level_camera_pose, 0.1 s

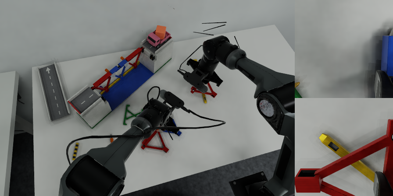R 207 687 394, 0 100 -1, -73 1 68, 18. L 58 724 243, 16 97 19, 77 0 -64, 18. Camera 740, 0 90 43, 100 0 0
R552672349500600499427501568018 L515681311516597519577500436018

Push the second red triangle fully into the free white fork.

R552672349500600499427501568004 L515681310516597519577500436037
